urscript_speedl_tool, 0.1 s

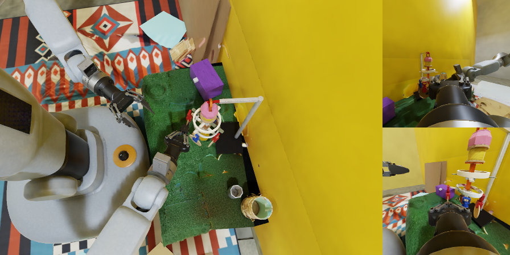R -12 750 292, 36 35 87, 93 -1 -38, 2. L -144 622 253, 77 0 -64, -64 -2 -77, 69. Camera 848, 0 94 35, 100 0 0

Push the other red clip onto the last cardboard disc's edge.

speedl(in_tool([-0.007, 0.015, -0.008, 0.00, 0.00, 0.00]), a=5) # right
rq_move(255) # right
speedl(in_tool([0.000, 0.000, 0.000, 0.00, 0.00, 0.00]), a=5) # left
rq_move(75) # left
